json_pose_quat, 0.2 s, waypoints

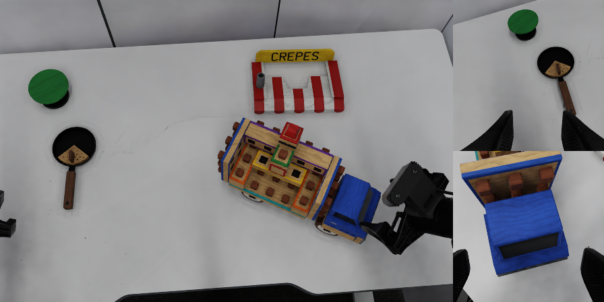R 242 -285 185, 41 42 -81, 74 -68 3, 86. L 278 346 238, 71 -3 -70, -19 -97 -15, 36. Camera 24 -13 940, 40 -2 -92, -6 -100 0
{"right": {"position": [0.242, -0.285, 0.185], "rotation": [0.112, -0.869, -0.387, -0.286], "gripper": 0.086}, "left": {"position": [0.278, 0.346, 0.238], "rotation": [0.032, -0.915, 0.119, -0.384], "gripper": 0.036}}

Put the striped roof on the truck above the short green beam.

{"right": {"position": [0.239, -0.287, 0.190], "rotation": [0.103, -0.884, -0.324, -0.320], "gripper": 0.087}, "left": {"position": [0.319, 0.361, 0.245], "rotation": [0.068, -0.912, 0.100, -0.392], "gripper": 0.034}}
